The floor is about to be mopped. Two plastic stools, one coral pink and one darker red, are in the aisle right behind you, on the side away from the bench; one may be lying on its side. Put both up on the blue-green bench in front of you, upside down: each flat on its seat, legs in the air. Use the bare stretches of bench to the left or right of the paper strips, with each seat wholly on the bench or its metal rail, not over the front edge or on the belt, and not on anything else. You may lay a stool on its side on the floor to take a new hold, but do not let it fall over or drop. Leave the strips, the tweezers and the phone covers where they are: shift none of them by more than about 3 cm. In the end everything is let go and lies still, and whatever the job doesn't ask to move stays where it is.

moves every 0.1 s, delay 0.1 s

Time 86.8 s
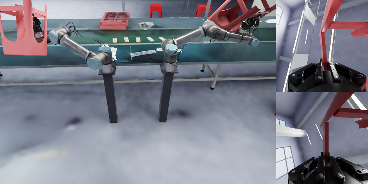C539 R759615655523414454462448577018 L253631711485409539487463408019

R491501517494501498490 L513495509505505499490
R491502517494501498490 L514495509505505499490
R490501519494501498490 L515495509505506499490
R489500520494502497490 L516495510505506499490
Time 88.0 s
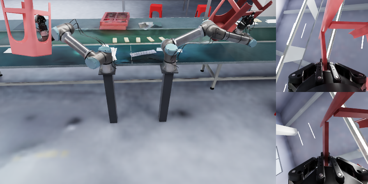C539 R751616669515407468461464585018 L263628717487405528473476407019

R489502521493502497490 L516497509506506498490
R489503522493502497490 L516496509506506498490
R489504522493502497490 L517496509506507498490
R492503517494502498490 L513497508504505499490
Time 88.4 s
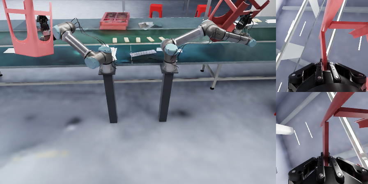C539 R748616674512404473462470588018 L267628719487404524468481407019

R492504517494502498490 L513497508504505499490
R492505517494502499490 L513498508504505498490
R492506519494502498490 L514498508504506498490
R491506521494502498490 L515498508505506498490
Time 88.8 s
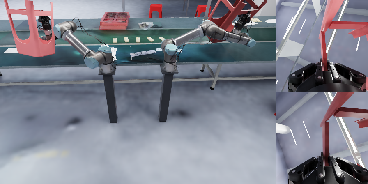C539 R746617678509403478462476589018 L270627721487403521464485408019

R490505522493502498490 L515498508505507498490
R490506522493502498490 L515498508505507498490
R491506522493502498490 L515498508505507497490
R493504517495501498490 L512498507504505498490
